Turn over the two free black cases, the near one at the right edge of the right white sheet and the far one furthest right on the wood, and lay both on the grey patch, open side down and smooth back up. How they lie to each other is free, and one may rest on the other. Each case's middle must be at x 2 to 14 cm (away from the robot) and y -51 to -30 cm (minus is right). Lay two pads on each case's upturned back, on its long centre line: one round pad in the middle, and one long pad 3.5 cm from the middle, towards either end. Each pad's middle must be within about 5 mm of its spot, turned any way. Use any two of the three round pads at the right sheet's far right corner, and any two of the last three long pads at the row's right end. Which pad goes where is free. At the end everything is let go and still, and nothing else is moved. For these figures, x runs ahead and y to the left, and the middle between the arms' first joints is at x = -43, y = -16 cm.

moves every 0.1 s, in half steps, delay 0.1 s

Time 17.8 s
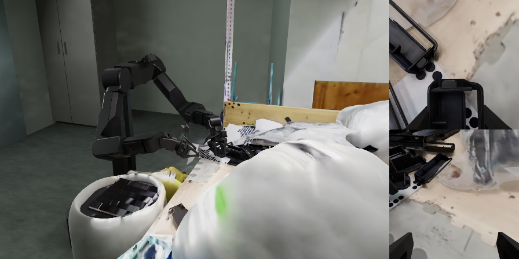C520 R500670633590542515517500401072e383667639 L530688668517586452408497462042e496655766

L510448509463498509500e502512546
R503500509509494501500 L509464518463496509500
R507498519517490500500 L500470517462496514500
R513498523522486501500 L493478515463498516500
R515502535528480500500 L499472515463498516500
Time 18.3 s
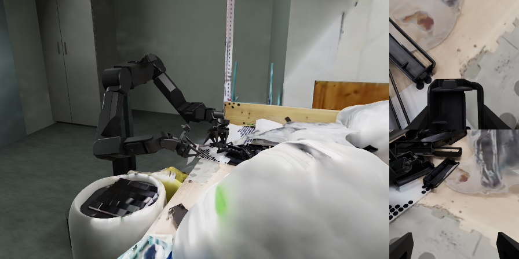C520 R501669636589539523522508403072e385667638 L531678669509570429410476465042e495658774

R518504536529478502500 L504470518462496514500
R516506532529480502500 L504472518462496514500
R516506532529480502500 L499476520463498516500
R516508537531480503500 L502476518465496515500
R518508538531478503500 L505476519465496515500
